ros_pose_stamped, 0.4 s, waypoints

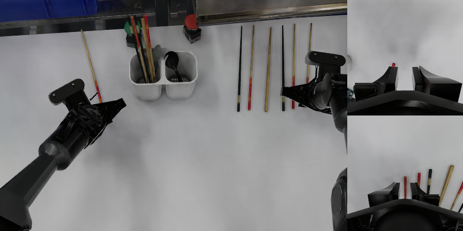R 471 -348 35, 26 -3 -96, 15 99 1, 20. L 419 153 47, 37 8 -93, -48 87 -11, 21. Camera 108 -30 1019, 31 0 -95, 1 -100 0
right_pose: {position: {x: 0.4712, y: -0.3480, z: 0.0350}, orientation: {x: 0.076, y: 0.988, z: -0.007, w: 0.133}}
right_gripper: {position: 0.0199}
left_pose: {position: {x: 0.4188, y: 0.1530, z: 0.0466}, orientation: {x: -0.255, y: 0.948, z: -0.008, w: 0.190}}
left_gripper: {position: 0.0209}

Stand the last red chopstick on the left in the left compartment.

right_pose: {position: {x: 0.4713, y: -0.3477, z: 0.0352}, orientation: {x: 0.077, y: 0.988, z: -0.006, w: 0.134}}
right_gripper: {position: 0.0192}
left_pose: {position: {x: 0.4517, y: 0.1391, z: 0.0387}, orientation: {x: -0.142, y: 0.951, z: 0.041, w: 0.273}}
left_gripper: {position: 0.0214}
